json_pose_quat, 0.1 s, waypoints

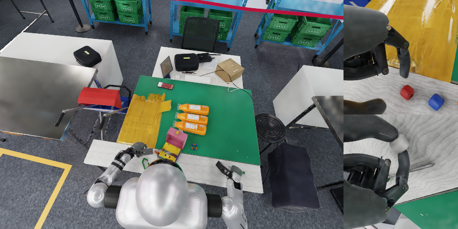R 292 -479 8, 12 -7 -99, 91 -40 14, 14, tips 21 110 108, 9 126 137, -4 97 79, -24 102 82, -45 98 76. L 384 195 53, 6 -36 -93, -90 39 -21, 35, tips 0 -99 123, -5 -133 142, -11 -95 78, -31 -98 78, -52 -94 71. Camera -85 -23 1341, 54 2 -84, 8 -100 3
{"right": {"position": [0.292, -0.479, 0.008], "rotation": [0.061, 0.836, 0.544, 0.031], "gripper": 0.014, "thumb": [0.021, 0.110, 0.108], "index": [0.009, 0.126, 0.137], "middle": [-0.004, 0.097, 0.079], "ring": [-0.024, 0.102, 0.082], "little": [-0.045, 0.098, 0.076]}, "left": {"position": [0.384, 0.195, 0.053], "rotation": [0.074, 0.525, -0.830, 0.173], "gripper": 0.035, "thumb": [0.000, -0.099, 0.123], "index": [-0.005, -0.133, 0.142], "middle": [-0.011, -0.095, 0.078], "ring": [-0.031, -0.098, 0.078], "little": [-0.052, -0.094, 0.071]}}

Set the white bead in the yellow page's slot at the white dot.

{"right": {"position": [0.292, -0.476, 0.007], "rotation": [0.060, 0.836, 0.545, 0.037], "gripper": 0.000, "thumb": [0.021, 0.110, 0.109], "index": [0.009, 0.127, 0.137]}, "left": {"rotation": [0.070, 0.526, -0.831, 0.169], "gripper": 0.040, "thumb": [0.000, -0.100, 0.122], "index": [-0.005, -0.132, 0.142]}}
